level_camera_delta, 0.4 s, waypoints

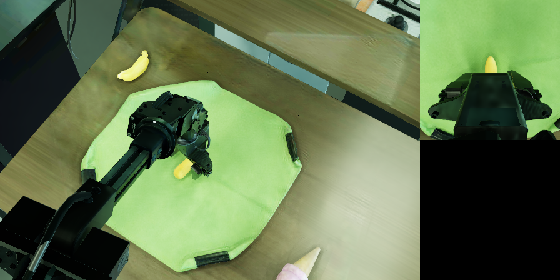R -34 730 310, 1 100 2, 71 1 -70, 46. Camera 756, 0 91 42, 100 0 0

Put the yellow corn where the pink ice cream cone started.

R499507493496501502499
